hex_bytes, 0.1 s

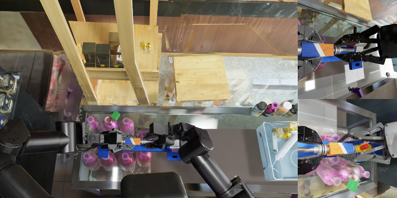R 13 1256 307, -63 78 0, 1 1 100, 26. L -56 1254 307, 71 69 13, -1 19 -98, 30. Camera 1342, 2 92 39, 100 -2 0

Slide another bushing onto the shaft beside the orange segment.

8107FF80C800800800FFF800800800800800800FFF
